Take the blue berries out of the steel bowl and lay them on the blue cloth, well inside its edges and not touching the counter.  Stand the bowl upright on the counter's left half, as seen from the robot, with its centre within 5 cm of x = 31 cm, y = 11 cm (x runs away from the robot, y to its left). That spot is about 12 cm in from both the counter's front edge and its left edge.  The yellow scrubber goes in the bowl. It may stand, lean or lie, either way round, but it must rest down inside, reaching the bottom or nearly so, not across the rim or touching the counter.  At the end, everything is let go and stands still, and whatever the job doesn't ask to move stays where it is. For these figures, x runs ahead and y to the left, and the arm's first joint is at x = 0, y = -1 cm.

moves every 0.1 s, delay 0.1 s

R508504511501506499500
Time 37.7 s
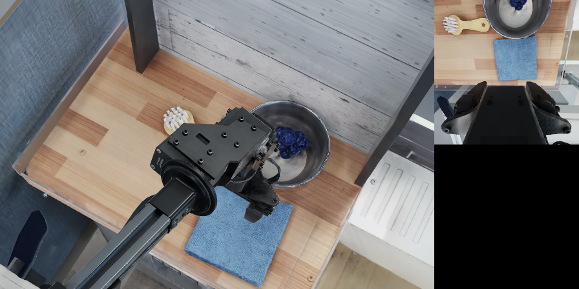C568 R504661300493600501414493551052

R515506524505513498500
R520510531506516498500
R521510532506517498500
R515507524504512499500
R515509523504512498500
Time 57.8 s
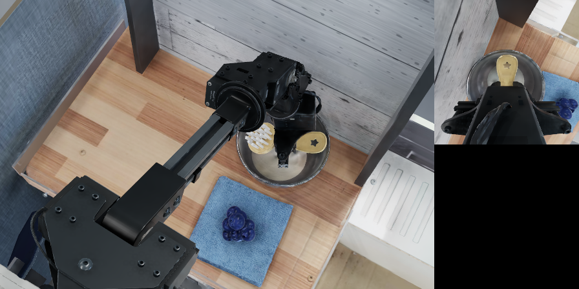C568 R523681324516599499510499599015

R500514499
R500513498
R500512499
R500509499
R500510499
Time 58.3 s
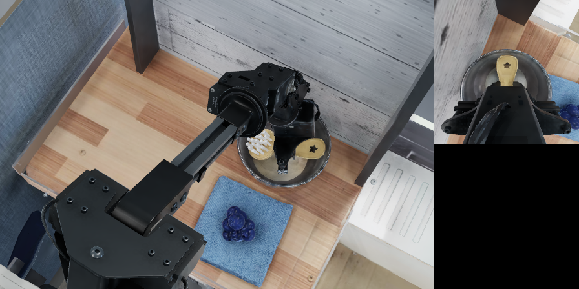C568 R523685324516599499510500599015

R500511499
R500511499
R500508499499500499520
R500505499499500499520
R500503499500499500514
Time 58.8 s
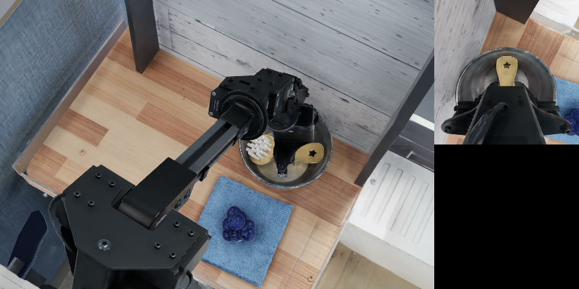C568 R524688324517599498511500599033

R499503499
R499503500
R499503500
R499502500
R499502500
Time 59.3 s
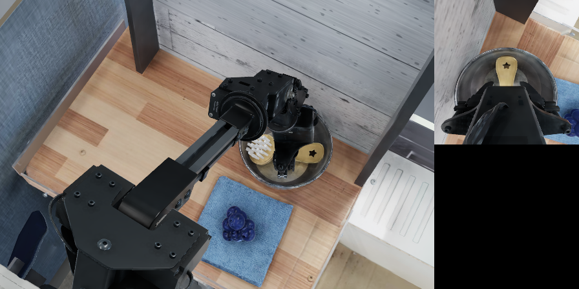C568 R524688324517599498511500599034

hold
hold
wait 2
R498489500
R496478500
R494469495504500503500
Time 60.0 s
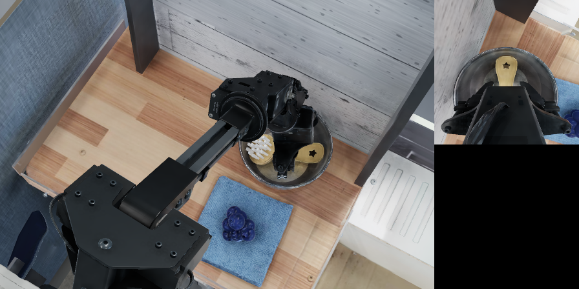C568 R523687323517599497511501599034

R494461490508499505500
R497472483509500506500
R502487478507502505500
R502496479505502504500
R501496485505501503500
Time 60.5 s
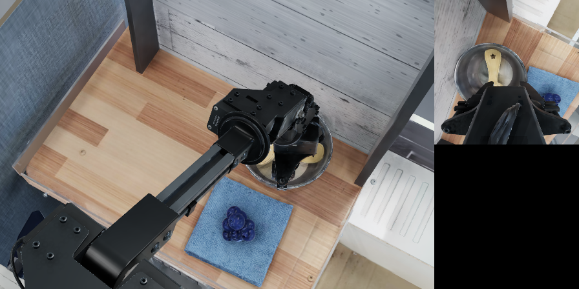C568 R521677315508599508508491599034

R501495489504501502500
R502499492503501502500
R502501494503501502500
R501503494503501502500
R501502494503501501500
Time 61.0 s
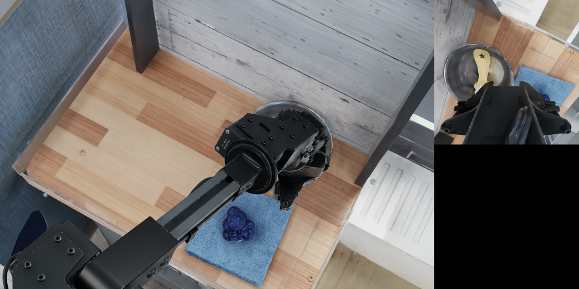C568 R521678311503599513509487599034

R501502494503501501500
R501501495503501502500
R501500497
R501498499
R501498500
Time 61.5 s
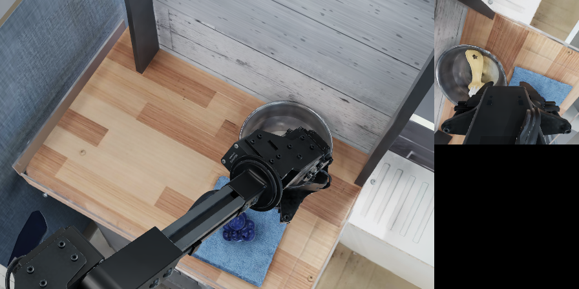C568 R521679309501599515510485598034

R501498501
R501498501
R501498500
R501498501
hold
hold
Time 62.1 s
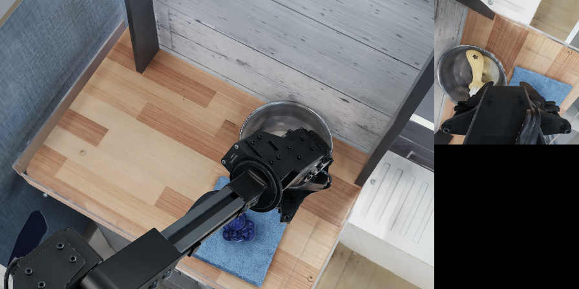C568 R521679309501599516510484598034

hold
R497508502
R495516504
R495519504
R496519502
R497515502
R497512502
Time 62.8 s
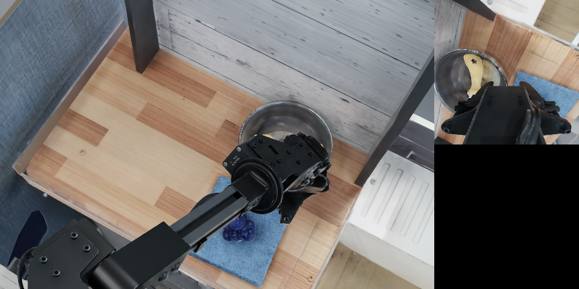C568 R522684310503598518511482598034

R496508502499499500466
R496505501499499500466
R496503501499499501481
R497502500499499501495
R497503500498499501495
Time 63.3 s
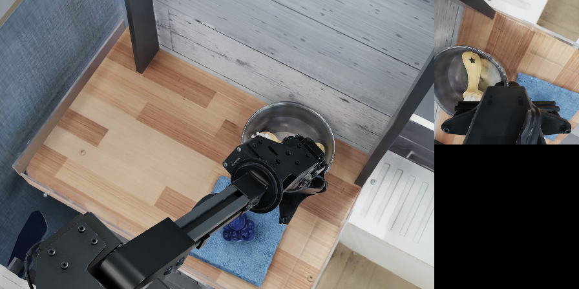C568 R522685311503598518510482598006

R497502501499499501495
R498495501
R498488500
R499478500
R499472501
R502478503
